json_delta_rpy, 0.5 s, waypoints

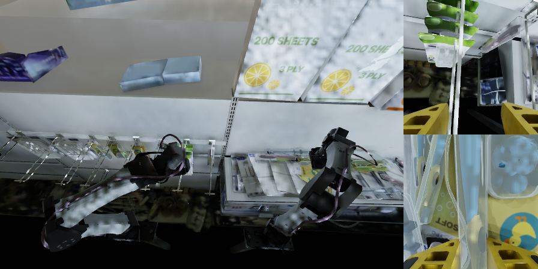R 311 -551 164, 18 -22 -96, -98 4 -19, 18. L 229 95 245, 58 -25 -78, 4 -94 34, 42. Camera -99 -8 882, 62 2 -79, 5 -100 1

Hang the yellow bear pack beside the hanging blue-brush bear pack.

{"right": {"position": {"x": 11.7, "y": 65.9, "z": 36.7}, "rotation": {"roll": -0.9, "pitch": -10.6, "yaw": -2.1}, "grip": 0.00}, "left": {"position": {"x": 6.5, "y": -17.3, "z": 18.1}, "rotation": {"roll": -16.1, "pitch": -1.8, "yaw": 2.2}, "grip": 0.57}}
